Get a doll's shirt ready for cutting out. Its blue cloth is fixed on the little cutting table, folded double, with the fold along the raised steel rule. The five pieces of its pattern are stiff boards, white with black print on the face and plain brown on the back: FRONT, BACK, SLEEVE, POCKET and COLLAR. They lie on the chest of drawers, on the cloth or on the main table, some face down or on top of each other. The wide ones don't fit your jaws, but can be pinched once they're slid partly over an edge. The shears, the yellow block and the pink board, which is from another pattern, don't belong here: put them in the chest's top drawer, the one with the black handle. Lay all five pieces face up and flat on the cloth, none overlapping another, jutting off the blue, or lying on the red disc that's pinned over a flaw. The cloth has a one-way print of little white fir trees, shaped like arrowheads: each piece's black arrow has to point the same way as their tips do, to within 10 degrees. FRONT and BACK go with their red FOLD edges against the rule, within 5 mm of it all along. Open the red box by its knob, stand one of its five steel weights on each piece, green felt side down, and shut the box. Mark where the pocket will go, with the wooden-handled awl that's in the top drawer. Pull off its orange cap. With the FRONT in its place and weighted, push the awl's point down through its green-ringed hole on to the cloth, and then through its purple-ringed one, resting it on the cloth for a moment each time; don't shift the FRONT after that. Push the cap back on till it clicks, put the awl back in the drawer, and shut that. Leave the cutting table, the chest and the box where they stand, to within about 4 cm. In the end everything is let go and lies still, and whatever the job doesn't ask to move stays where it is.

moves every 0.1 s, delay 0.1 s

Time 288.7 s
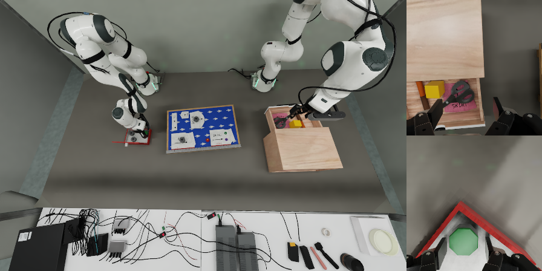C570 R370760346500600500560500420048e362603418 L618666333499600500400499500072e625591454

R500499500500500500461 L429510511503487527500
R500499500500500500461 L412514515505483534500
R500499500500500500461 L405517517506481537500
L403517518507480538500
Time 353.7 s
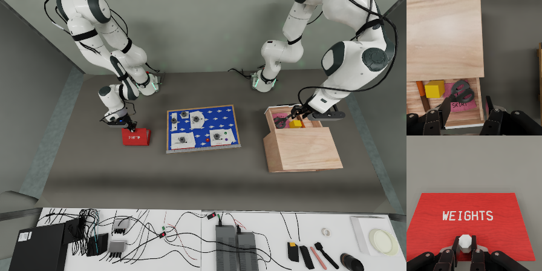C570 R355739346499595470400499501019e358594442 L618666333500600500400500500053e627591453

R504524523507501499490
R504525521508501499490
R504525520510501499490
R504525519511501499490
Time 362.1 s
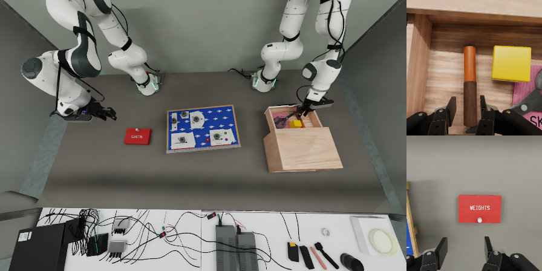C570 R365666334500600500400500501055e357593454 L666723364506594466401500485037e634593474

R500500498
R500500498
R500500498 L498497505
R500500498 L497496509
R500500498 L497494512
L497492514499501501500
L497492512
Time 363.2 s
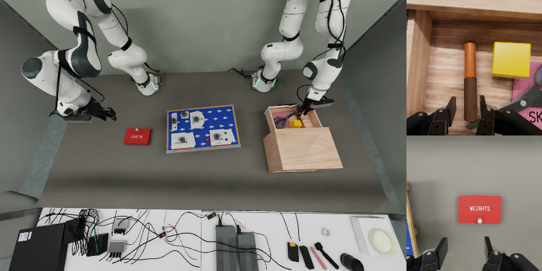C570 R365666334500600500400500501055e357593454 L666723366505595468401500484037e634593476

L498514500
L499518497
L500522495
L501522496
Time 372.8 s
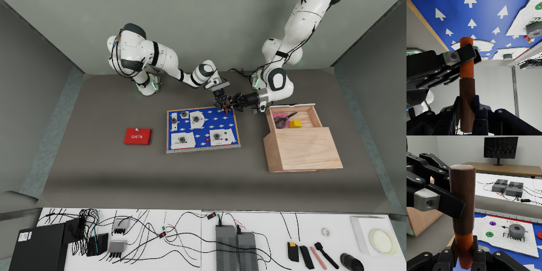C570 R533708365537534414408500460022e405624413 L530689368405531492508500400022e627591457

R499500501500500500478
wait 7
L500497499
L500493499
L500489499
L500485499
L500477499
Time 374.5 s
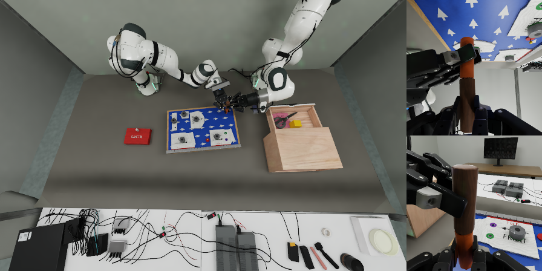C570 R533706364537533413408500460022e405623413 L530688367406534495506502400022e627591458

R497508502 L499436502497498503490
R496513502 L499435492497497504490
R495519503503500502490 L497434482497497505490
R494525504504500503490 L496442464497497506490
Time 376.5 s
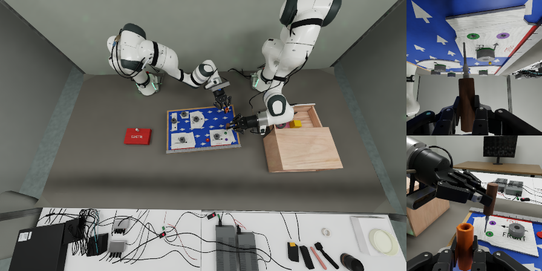C570 R533708365537535414408500461022e405624412 L531703337407536495506503400022e610598427

L496493494497498505490
L496491494497498505490
L496490494497498505490
L496490495497497505490
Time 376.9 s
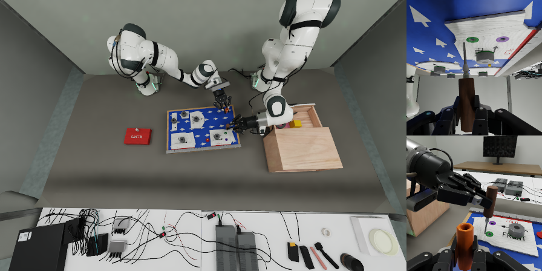C570 R533708364537535414408500461022e405624412 L531704337407536495506503400022e609599427

L496490495497497505490
L497492497497498504490
L498495500498499503490
L499498501
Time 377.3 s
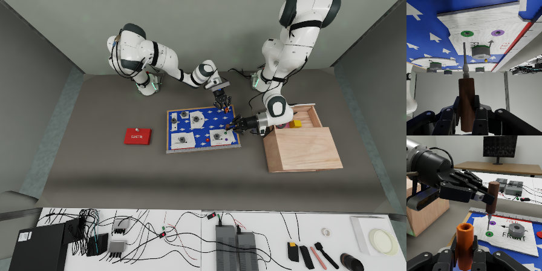C570 R533708364537534414408500461022e405624412 L530702335406533493508501400022e610599426

L499499502
L500501503
L500501503
L501501503
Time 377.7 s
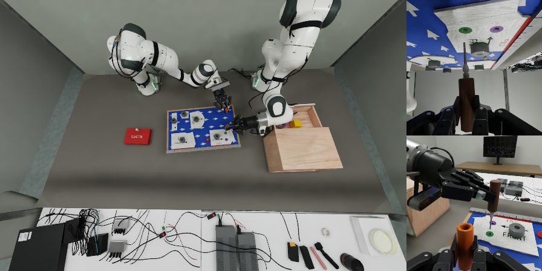C570 R533708365537534414408500461022e405624413 L529701335405531492508500400022e610599426

L501501502
hold
hold
hold
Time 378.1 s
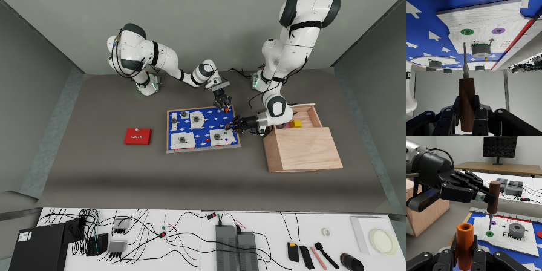C570 R533708365537534414408500461022e405624413 L530702336405531493508500400022e610599426

hold
L501500500498500501490
L502501499497501502490
L502503499497501502490
L502506499
L501509498
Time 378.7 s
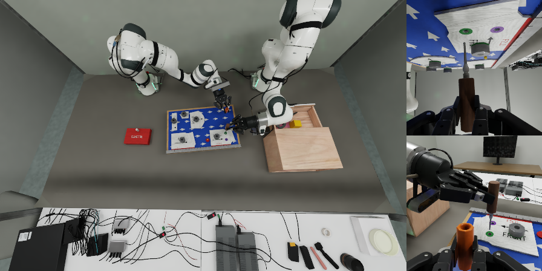C570 R533708365537534414408500461022e405624413 L530702336405530492508498400022e610599426

L499510498
L499508498
L499505498
L499503498
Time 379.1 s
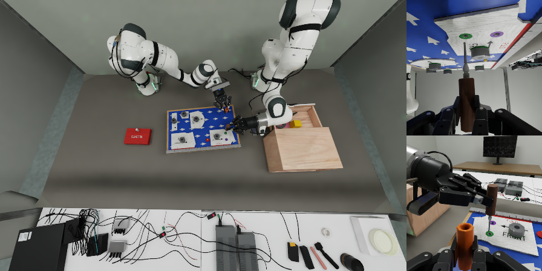C570 R533708365537534414408500461022e405624413 L530704336405529492508497400022e609599425

L499502498
L499502498
L499502497
L499502497
L499501497
L499500497
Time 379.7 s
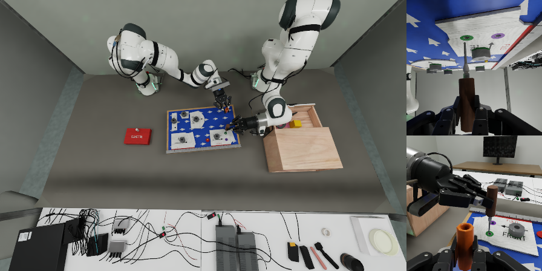C570 R533708365537534414408500461022e405624413 L530704336405529492507498400022e609599425

L499500497
L499499497
hold
hold
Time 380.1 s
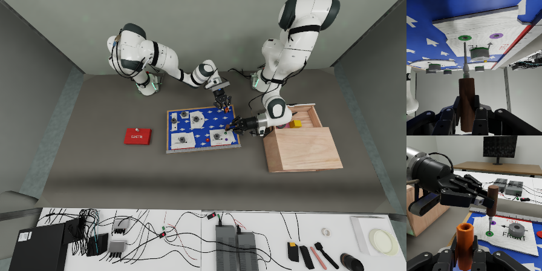C570 R533708365537534414408500461022e405624413 L530704335405529492507497400022e609600424

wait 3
L500502501
L500504502
L500506501
L499507501
L499507500
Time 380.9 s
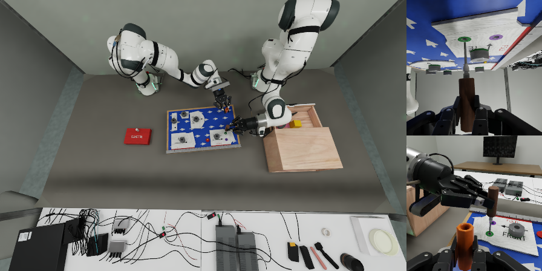C570 R533708365537534414408500461022e405624413 L530705335405529492507498400022e609600424

L499507500
L499507500
L499506500
L500504499
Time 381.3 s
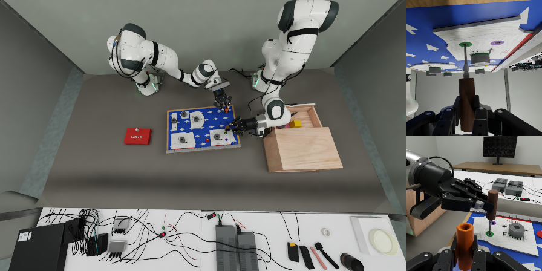C570 R533708365537534414408500461022e405624413 L530707335405529493507498400022e608601422

L500503499
L500503499
L500503500
L500503500
L500503500
L500503500
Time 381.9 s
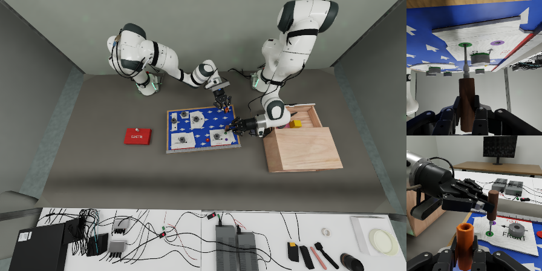C570 R533708365537534414408500461022e405624413 L530707335405529493507498400022e608601422

L501503500
L501503500
L501503500
L501503500
L501503500
L501503500
L501503500
L501503500
L501503500
L501501501
L502499502
L502496502
L502492503
L502486503
L502479502
L502473498
L503468494
L503470488
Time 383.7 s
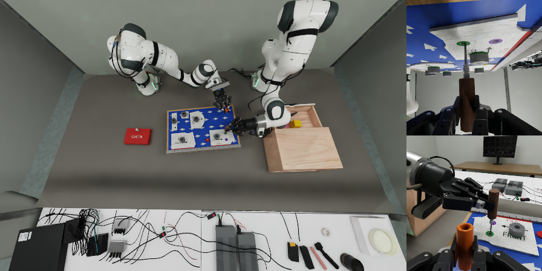C570 R533708365537534414408500461022e405624413 L529707335405529492507497400022e608601422

L504472480
L505474472
L506476465
L507481463
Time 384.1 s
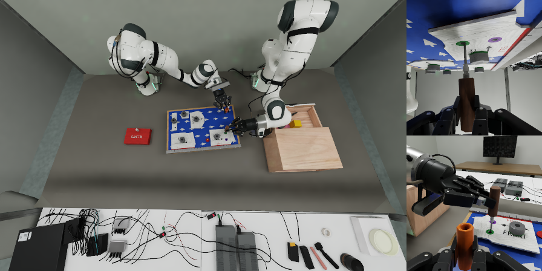C570 R533708365537534414408500461022e405624413 L529705334405529494507499400022e608601422

L508488461497499500490
L508493463496499499490
L508496464495498499490
L508495465494498498490
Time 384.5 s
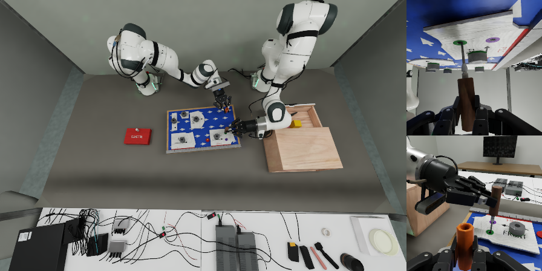C570 R533708365537534414408500461022e405624413 L529706332404528496505502400023e607602420

L509492465494497499490
L509492467494497498490
L509492468493497498490
L509492468493497498490
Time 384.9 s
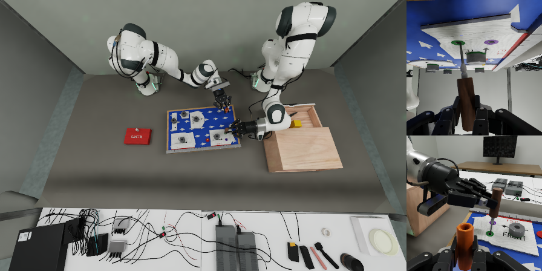C570 R533708365537534414408500461022e405624413 L529707332404528497504503400023e607603418

L509492468493497498490
L509492468493497498490
L509492468493497498490
L509492468493497498490
L509492468493497498490
L509490468491497499490
L509488467489498500490
L509488466487498502490
L509488465486498503490
L508490464487497502490
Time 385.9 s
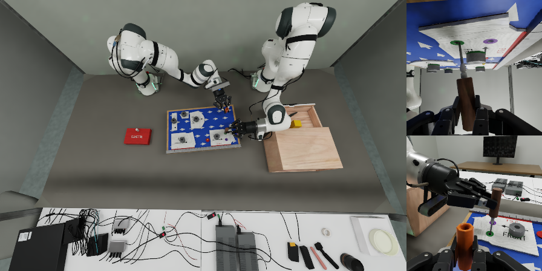C570 R533708365537534414408500461022e405624413 L529707332403526498502500400024e607604417

L507493463489496501490
L507493462491495500490
L506493462492494500490
L506493462492494499490
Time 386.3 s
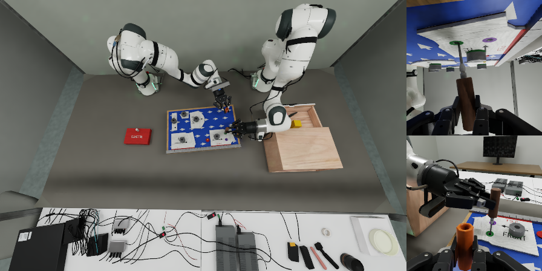C570 R533708365537534414408500461022e405624413 L529707333403523499500497400024e607605416

L506493462492494499490
L506493463492494499490
L506493463492494499490
L506493463492494499490
L506493463492494499490
L506490462491494500490
L507487462491494500490
L507487462490494501490
L507487462490494501490
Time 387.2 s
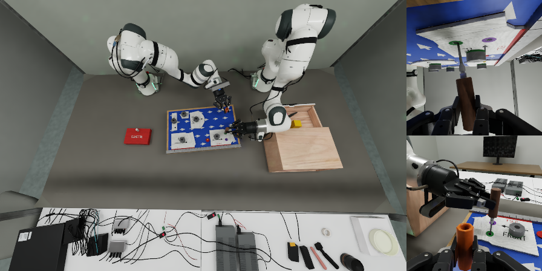C570 R533708365537534414408500461022e405624413 L529707332403523499500496400024e607605416

L507489462490494501490
L507492461491494501490
L507492461491494501490
L507492461492494500490
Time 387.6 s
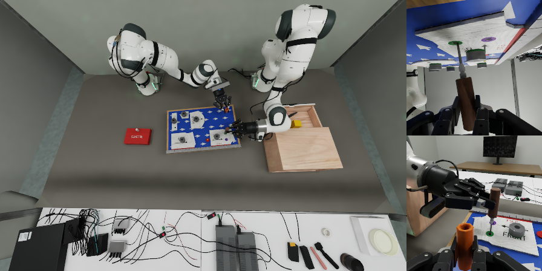C570 R533708365537534414408500461022e405624413 L529707333402522499500495400025e607605416

L506492461492493500490
L506492461492493499490
L506492461492493499490
L506492462492493499490
L506492462492493499490
L506492462492493499490
L506489462491494499490
L506486463490494499490
L506487463489494500490
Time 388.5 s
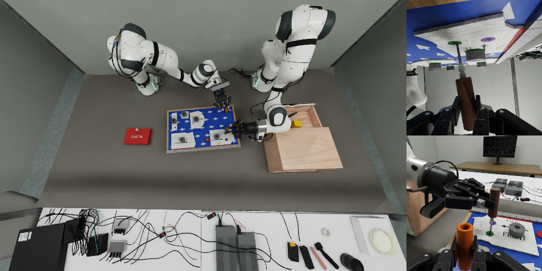C570 R533708365537534414408500461022e405624413 L530707332402521499500495400025e607605415

L506488463488494500490
L506490463489494500490
L506492463490494500490
L506492462491493500490
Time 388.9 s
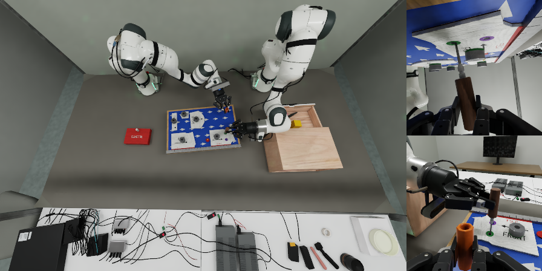C570 R533708365537534414408500461022e405624413 L529707333402521499499492400025e607605415

L506492462491493499490
L506492462491493499490
L506492462492493499490
L506492462492493499490
L506492462492493499490
L506492462492493499490
L506492462492493499490
L506489462491493499490
L506487462490494500490
L506487462490494500490
L506488462490494500490
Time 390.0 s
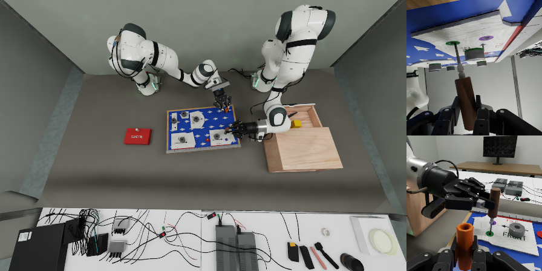C570 R533708365537534414408500461022e405624413 L529707333402520499499491400026e607605415

L506490462490493500490
L506492461491493500490
L506492461491493500490
L506492462491493500490
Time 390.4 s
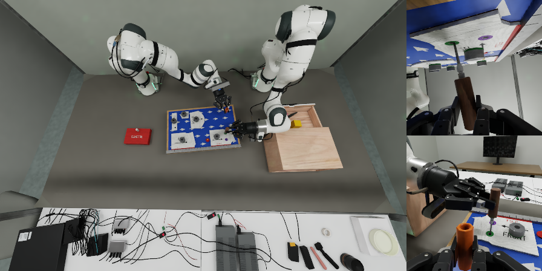C570 R533708365537534414408500461022e405624413 L529707333402520499499490401026e606605415

L506492462491493500490
L506492462492493499490
L506492462492493499490
L506492462492493499490
L506492462492493499490
L506492462492493499490
L507489462491494500490
L507487462491494501490
L507487462490494501490
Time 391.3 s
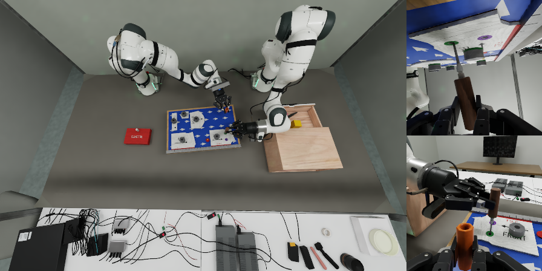C570 R533708365537534414408500461022e405624413 L529707332402519499499489401026e606606415

L507488461490494502490
L507490461491493501490
L507492461491493501490
L506492461491493500490
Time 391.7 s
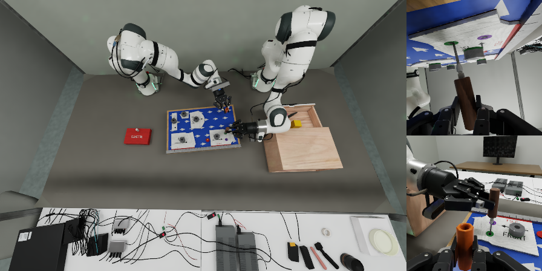C570 R533708365537534414408500461022e405624413 L530706333402518499498488401026e607606414

L506492461491493500490
L506492461492493500490
L506492461492493499490
L506492461492493499490
L506492461492493499490
L506492461492493499490
L506492461492493499490
L505489461491493499490
L505487461491493499490
L505487461490493499490
L505488462490493499490
L505490462490493499490
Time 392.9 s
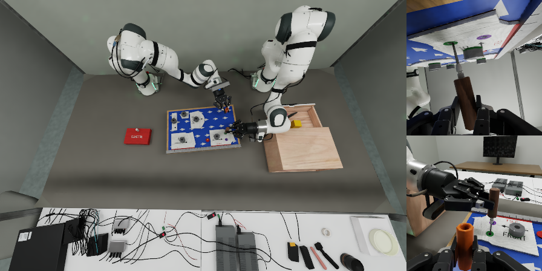C570 R533708365537534414408500461022e405624413 L530706333401517499499488401026e607606414

L505492461490493499490
L505492461491493499490
L505492461491493499490
L505492461491493499490
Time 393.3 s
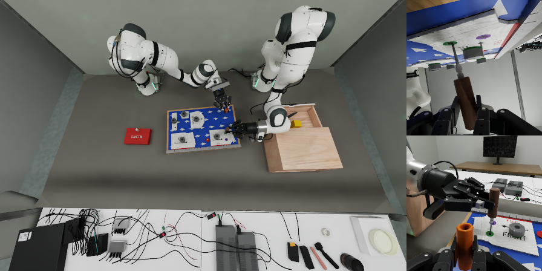C570 R533708365537534414408500461022e405624413 L530706333401517499498486401027e607606414

L505492461491493499490
L505492461491493499490
L505492461491493499490
L505492461491493499490
L505492461492493499490
L505489461491493499490
L505487461490493498490
L505487461490493498490
L505488461490493498490
L505490461490493498490
L505492461490493498490
L505492461490493498490
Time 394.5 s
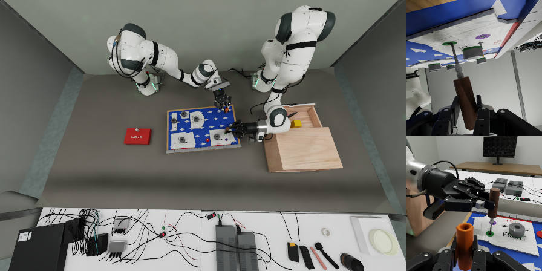C570 R533708365537534414408500461022e405624413 L530706333401517499498486401027e607606414

L505492461491493498490
L505492461491493498490
L505492461491493498490
L505492461491493498490
L505492461491493498490
L505492461491493498490
L505492461491493498490
L505489461491493499490
L505486461491493499490
L506487460491493499490
L506488460491493500490
L506490460491493500490
L506492460491493500490
L506492460491493500490
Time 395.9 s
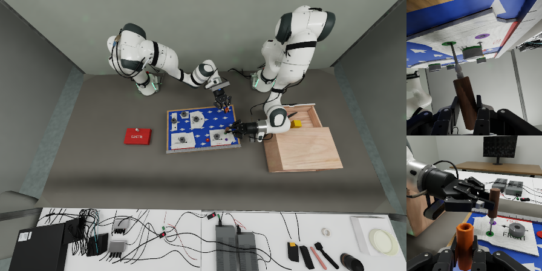C570 R533708365537534414408500461022e405624413 L530706333401517500498485401027e607606414

L506492460492493500490
L505492460492493499490
L505492460492493499490
L505492460492493499490
L505492460492493499490
L505492460492493499490
L505492460492493499490
L505492463493493499490
L505493466494492499490
L505494470496492499490
L504494473498492499490
L504495477499492499490
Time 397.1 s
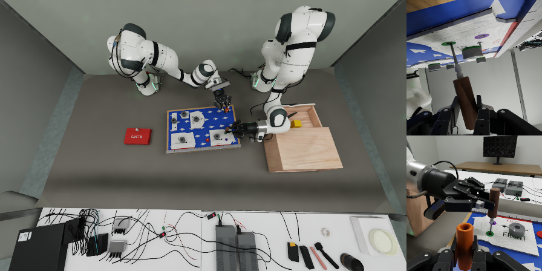C570 R533708365537534414408500461022e405624413 L530706333401516499498485401027e607606414

L504496480500492499490
L503496484501492499490
L503496487502493499490
L502496487501494498490
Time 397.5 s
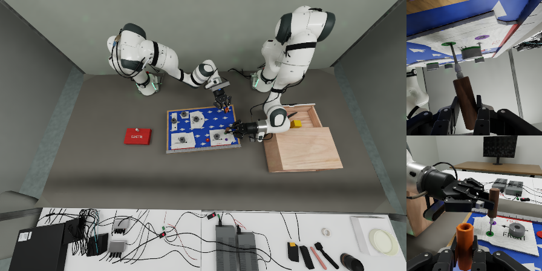C570 R533708365537534414408500461022e405624413 L530707332401515497501486401027e607606414

L502495488501494498490
L502495488500495498490
L502495488500495498490
L502495488500495498490
